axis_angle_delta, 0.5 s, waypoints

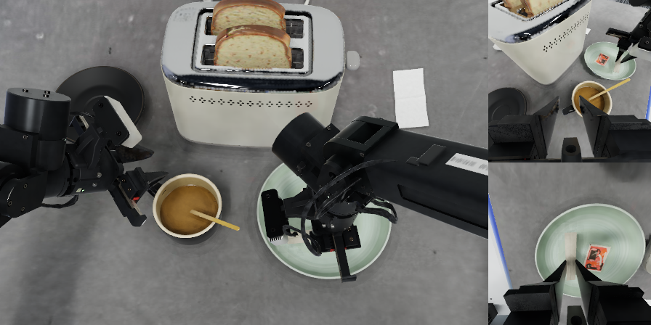R 225 -101 39, 2 0 -100, 99 13 2, 15. L 290 138 114, 42 -59 -69, -82 -57 -2, 35. Camera -4 1 703, 45 2 -89, 2 -100 -1

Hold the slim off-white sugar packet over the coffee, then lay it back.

right position: -0.5 -0.5 -1.5; rotation: -0.42 0.88 0.23 1.4; gripper: 0.0
left position: 0.0 -1.1 -1.0; rotation: 0.42 0.35 -0.84 13.6; gripper: 3.4
